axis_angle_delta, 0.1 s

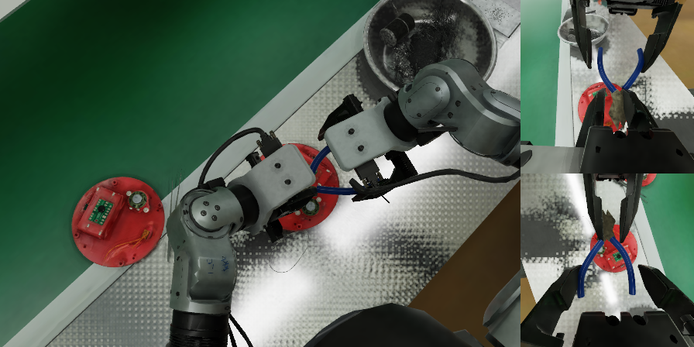R 221 -206 92, 22 48 -85, 95 -29 9, 82. L 237 -157 87, -17 -81 -56, -97 24 -6, 23. Camera 126 24 729, 23 -22 -95, -68 -73 0

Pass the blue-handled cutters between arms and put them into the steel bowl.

right rotation: -0.37 -0.46 -0.81 0.1
left position: -0.3 -0.5 0.5; rotation: 0.32 -0.46 -0.83 0.6; gripper: 0.0
